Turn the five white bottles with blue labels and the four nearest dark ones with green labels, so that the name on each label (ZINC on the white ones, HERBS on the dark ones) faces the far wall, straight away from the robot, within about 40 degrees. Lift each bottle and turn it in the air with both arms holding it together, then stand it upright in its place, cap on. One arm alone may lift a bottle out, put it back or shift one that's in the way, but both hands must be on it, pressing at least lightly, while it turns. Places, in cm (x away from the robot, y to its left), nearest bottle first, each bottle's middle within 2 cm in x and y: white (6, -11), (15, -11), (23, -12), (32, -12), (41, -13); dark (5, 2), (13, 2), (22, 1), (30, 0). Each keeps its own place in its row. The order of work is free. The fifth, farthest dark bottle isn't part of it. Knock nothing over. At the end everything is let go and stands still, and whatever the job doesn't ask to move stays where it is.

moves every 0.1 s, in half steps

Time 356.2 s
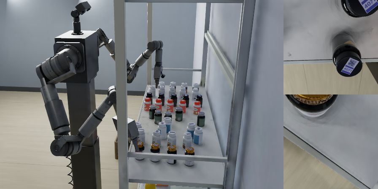C521 R485699592529596499554483417080e414683568 L524686795496600501485500401080e479664825

L503502481495506497500e499504494
R497504498 L513504428483520489500e495512478
R497504498 L518500364468538480500e490524456
L513488316457548470500e485532438
L502468285449554465500e479536429
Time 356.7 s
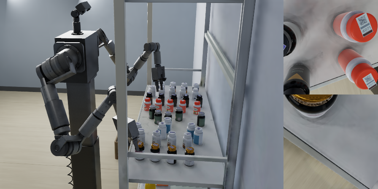C521 R485699592529596499554483417080e414683568 L528685764510596473456480412080e477668817

L487444283447554464500e476534426
L477428305452544464500e478530431
L476430352460532470500e479522444
L479450411474522481500e485514464
L489478465490508494500e494506487
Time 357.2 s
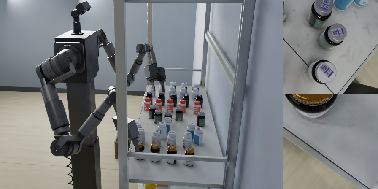C521 R485699592529596499554483417080e414683568 L524671726518577439427469439080e472674803

L498492492
hold
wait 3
L500500496498502499500e496502502
L499506483495504497500e488510500
L497512467490506494500e475520498
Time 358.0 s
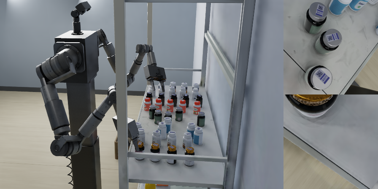C521 R485699592529596499554483417080e414683568 L524670723519574436424469442080e470676803

L494520454485510490500e462528497
L491526444481510488500e451534495
L489528436478510486500e440540493
L486528432477510483500e432540492
L486528432477508480500e424540492
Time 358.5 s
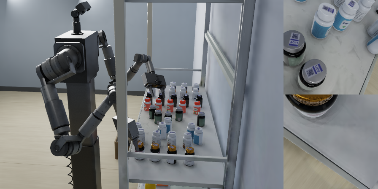C521 R485699592529596499554483417080e414683568 L523675707523557421415472456080e456685801

L483526434476506478500e417540492
L481524440475502477500e410538492
L480522449477500476500e409534494
L479520458480496475500e412528493
L479516465482494477500e413522495
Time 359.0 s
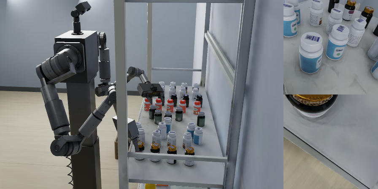C521 R485699592529596499554483417080e414683568 L520678694533533412410485460080e437692800

L477514473483494478500e416518494
L481512481487492480500e423512494
L483510489489490484500e435508494
L484506492491492485500e446506496
L486506496495494490500e459502497
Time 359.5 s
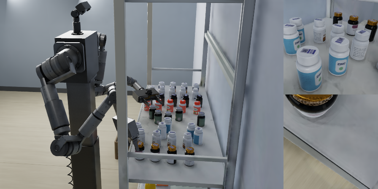C521 R485699592529596499554483417080e414683568 L516679689545514412411498454080e419695798

L492504497498496496500e478502498
L497504498e491500499
hold
hold
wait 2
R503474502e527490496
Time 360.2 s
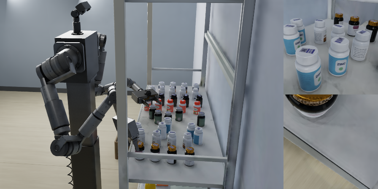C521 R484699592528596499554483417080e416682568 L516680689547513412412499453080e416696798

R505418503e580466487
R507378500e617444480
R510394495e598446484
R510446495e546472491
R506484499
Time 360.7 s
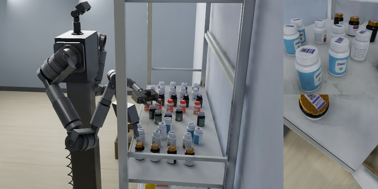C521 R484680592528596499554483418080e434674566 L516680689547513412412499453080e416696798

hold
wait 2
R524494511501510498500e520496513
R573480537504528493500e564486545
R609462563506538490500e595474570
R591462558505528489500e582472562
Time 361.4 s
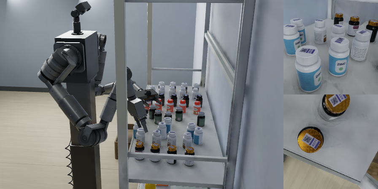C521 R499675599533594495535484408080e445671573 L516680689547513412412499453080e416696798

R543476532502510494500e538484529
R511494509
R502498501
hold
hold
R506500502501502498500e501500503
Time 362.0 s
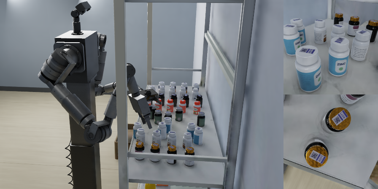C521 R503673602534594495532484407080e450669577 L516680689547513412412499453080e416696798

R523498508506508499500e508498510
R547496516510516499500e519494522
R569496522514524497500e528490534
R588496530517532496500e533488545
R599498535518536497500e539482554
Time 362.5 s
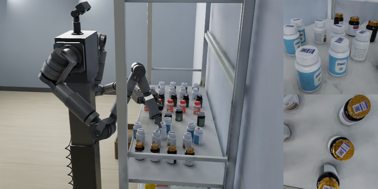C521 R517673605535593497512492401080e454667583 L516680689547513412412499453080e416696798

R609502541518538497500e542478560
R613508546515540498500e544472568
R613512550513540499500e545468574
R609518556510540499500e542464579
R598524558506538499500e538460579
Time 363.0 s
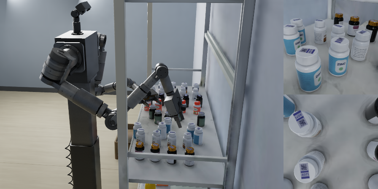C521 R550676616537593494469506405080e466658602 L516680689547513412412499453080e416696798

R592526561501534498500e534458581
R579528562497530498500e529456580
R568526565495526497500e526454578
R557524563492522495500e519454574
R547522561490518494500e515458569
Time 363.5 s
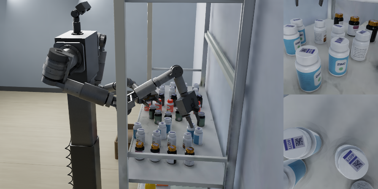C521 R569684629537591480444505417080e472648621 L516680689547513412412499453080e416696798

R536518556489514495500e511460561
R526516548489510495500e507464552
R519510541492504495500e503474540
R514506530493502496500e502482530
R507504519e500488519
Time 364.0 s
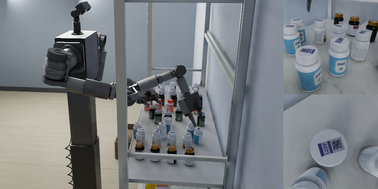C521 R575688638539587470438501422080e474641631 L516680689547513412412499453080e416696798

R502500508e500496507
hold
hold
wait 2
R500500500498500499486
R500500500498500499486
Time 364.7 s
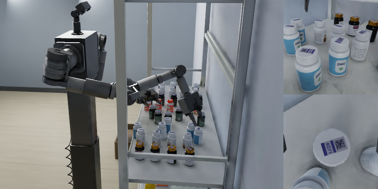C521 R575688639540586469438501422070e474640632 L516680689547513412412499453080e416696798

R501500503500500500495
hold
hold
hold
R497512501
R497524501
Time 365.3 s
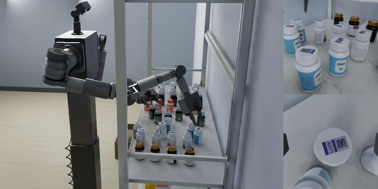C521 R575689640540586469438501422068e473641633 L516680689547513412412499453080e416696798

R496528502
R496528502
R496530500
R494528501
R498528499
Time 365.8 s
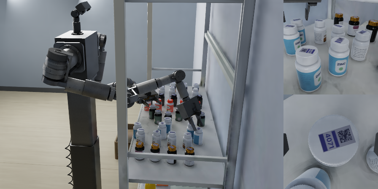C521 R575696640540586469438501422068e472644633 L516680689547513412412499453080e416696798

R502528497
R503526495
R502518497
R502516497
R504516498
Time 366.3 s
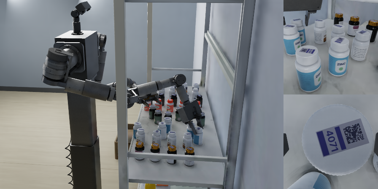C521 R576701640540586469438501421068e472644633 L516680689547513412412499453080e416696798

R502518497
R502516497
R502514497
R501508498
R501504498500500500468
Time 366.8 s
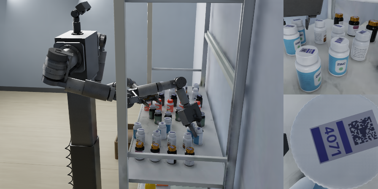C521 R576704640540586469438501421059e472644633 L516680689547513412412499453080e416696798

R501502498500500500468
R500500500500500500486
R500500500500500500486
R500500500500500500486
R500488500
R500476500
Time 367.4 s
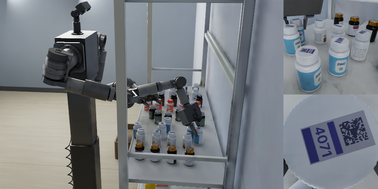C521 R576703639540586469438500421051e472644633 L516680689547513412412499453080e416696798

R500482500
R503482499
R500474500
R500480500
R503492499
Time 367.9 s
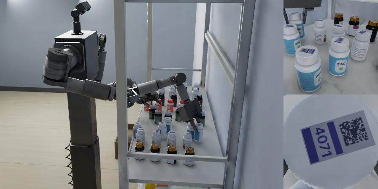C521 R576699639540586469438501421051e472644633 L516680689547513412412499453080e416696798

hold
hold
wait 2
R496474502e501496503
R486416510e504488505
R476376515e507482507
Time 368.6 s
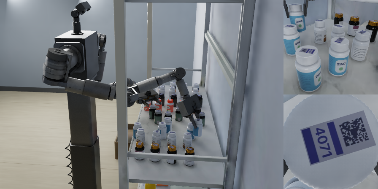C521 R573688639539587469438500422051e473642633 L516680689547513412412499453080e416696798

R480394513e506484506
R492452509e502492504
R500490504
hold
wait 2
R492500505e496506502
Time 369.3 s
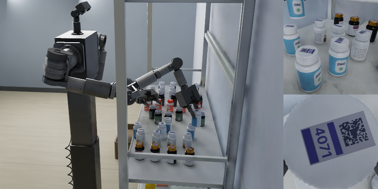C521 R572678641540586469438501422051e474640633 L516680689547513412412499453080e416696798

R472498518497500501490e486518510
R444498536e474536522
R420498555496498500490e461550532
R399498566e450558537
R385496572e444558540
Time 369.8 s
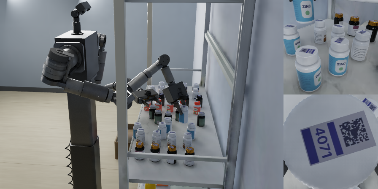C521 R552676652540585467438498422051e465651640 L516680689547513412412499453080e416696798

R381496567503500499490e443554537
R389496559506500499490e446546532
R412496546e458534525
R444498528e472520518
R480500513e487508509
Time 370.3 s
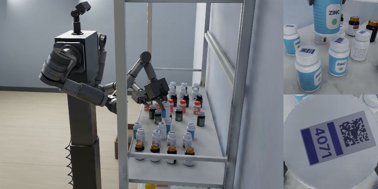C521 R530675663540586468438500422051e455660646 L516680689547513412412499453080e416696797

R495502504
hold
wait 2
L508502488e507500493
L529510459e526496467
L550514425e547492437
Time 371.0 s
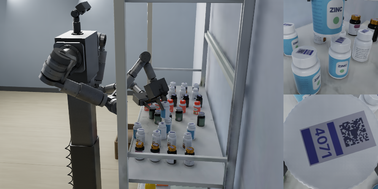C521 R530675663540586469438500422051e454660647 L519683683546514412412499453080e419695793

L561508401e561484420
L559502393e564478415
L546496401e555476426
L528492435e537482450
L511492471e514492478
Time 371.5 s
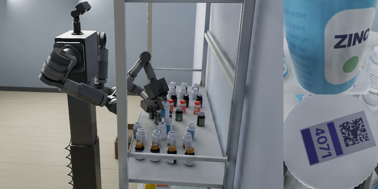C521 R530675663540586469438500422051e454660647 L530684662546513412412499453080e432691777

L504496493
hold
hold
hold
L500500500500500500467
L500500500500500500467
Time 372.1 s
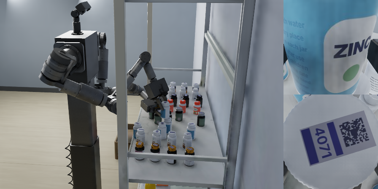C521 R530675663540586469438500422051e454660647 L530683662546513412412499453056e432690776

L500500500500500500485
hold
hold
hold
R500500500502500501517 L500500500500500500506
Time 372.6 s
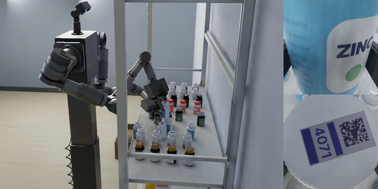C521 R530675663540586469438500422055e454660647 L531683662547513412412499453050e432690776

R500500500502500501517
R500500500500500500507
hold
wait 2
R500500500510500511500
R499500502518500523500
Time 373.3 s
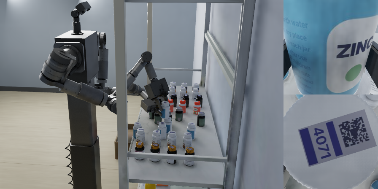C521 R530676663535590473438500422067e456658646 L531683662547513412412499453050e432690777

R500498500523500527500 Le518502523
R500498500523500527500e544462471 Le524502529
R500498500521502527500e546462465 L499504502
R506496490519502526500
R504496498522502526500
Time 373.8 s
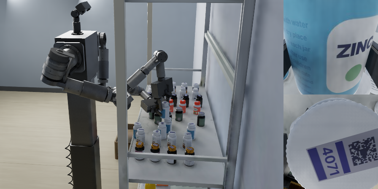C521 R529676665510599493438500422067e465649642 L530683662546513412412499453050e435691779

R501496498522502526500 Le523500527
R500496500511466516500 Le526500531
R502498497502432504500
R502500497500424500500e518500461
R502500494500426500500e518498461
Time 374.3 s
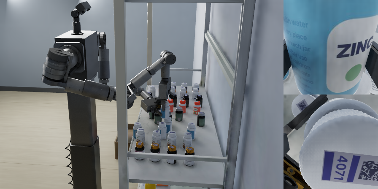C521 R528675666501600501482501402067e470645636 L531683662546513412412499453050e437691782

R504500490498460499500
R503500495498494499500 Le514500516
Le511500512
hold
hold
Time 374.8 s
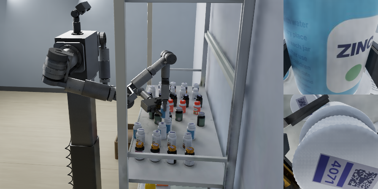C521 R529675665501600501493501400067e471644634 L531683662547513412412499453050e439691784

hold
hold
hold
hold
R500502500500500500495
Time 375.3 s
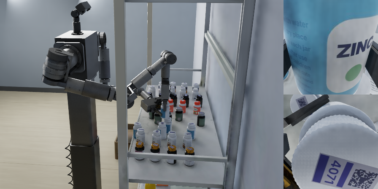C521 R529675665501600501493501400066e471644634 L531683662547513412412499453050e439691784

R499502497500500500495
R500502496
R503502495
R502504497 Le515498514
R499502497 Le515498517
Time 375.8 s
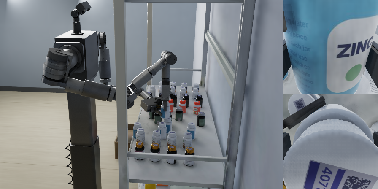C521 R529676664501600501492501400063e471645634 L531683662547513412412498453050e440690785

R499502497500500500472
R501502498500500500472
R500500500500500500486
R500500500500500500487
R500500500500498500487
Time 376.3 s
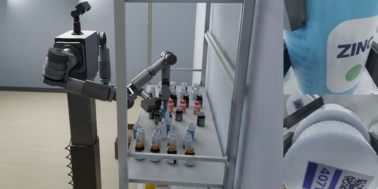C521 R529676664501600500492501400050e471645634 L531683662547513412412499453050e441690786

R500500500500546500490
R500500500500594500490
R498500503502606501490
R498500506502606501490
R498500506500604500490
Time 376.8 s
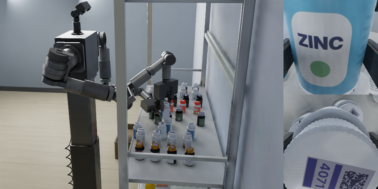C521 R530676662501600499419500441050e469645639 L530683661546513412412499453050e441690786

R497500508500608500490e492500516 Le511498512
R497500508503606499490e494500513 Le513498513
R500500500501606498490
R498500503500604500490
R497500505502608501490
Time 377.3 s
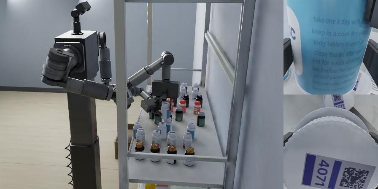C521 R530676662501600499408501538050e466644645 L531683662546513412412500453051e442690788

R498498506503606499490e494496513
R498500506501608498490e497498505
R501500498500558500490
R502500501500514500490 Le509498508
R502500501500502500517 L500500500500500500490e509498508
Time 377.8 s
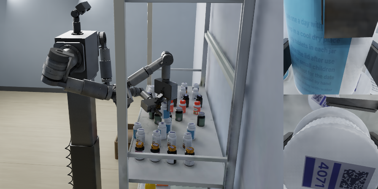C521 R529676663501600500443500582055e465644647 L531683662547513413412499453051e443690788

R499500502500502500517
R500500500500500500507
hold
hold
hold
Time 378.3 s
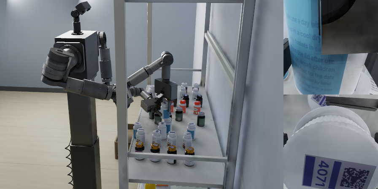C521 R529676663501600500443500582067e465644647 L531683662547513412412499453051e443690789

R500500500500458500500
R500500500500414500500
R502500494498406499500
R502500494498408499500
R502500494498406499500e520502454
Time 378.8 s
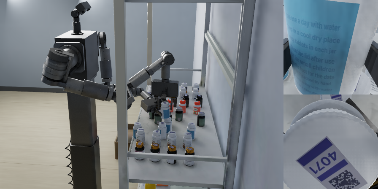C521 R529676664501600501401501516067e468645641 L531683662547513412412499453051e443690789

R502500494498404499500e521500452
R505502489497406501500
R504500493497406501500
R503498495498406499500
R502500494498406499500 Le509498508
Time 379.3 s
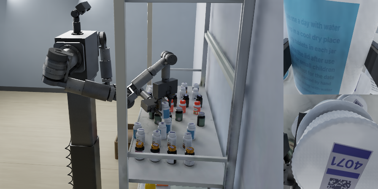C521 R529676664501600501429501430067e472644632 L531683662547513412412498453051e444690789

R502500494498404499500 Le511498509
R503500495500406500500
R503500495500406500500
R502500494498406499500
R503500495497448482500
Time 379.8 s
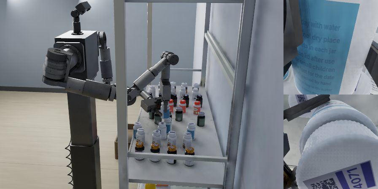C521 R529676664503600501507501400067e474645624 L531683662547513412412499453051e445690790

R506500494500490467500
R501504498504500464500e458572488
R498504499504500464500e454570490
R496506502505500463500
R498506499503500462500
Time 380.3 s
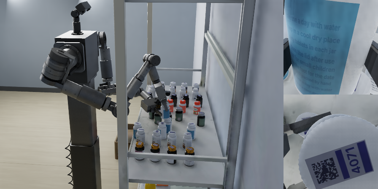C521 R530675664538593504509501400067e465659620 L531683662547513412412499453051e445690790

R499506497502500463500
R497506498504500464500
R497506498501500479500
R495508497
hold
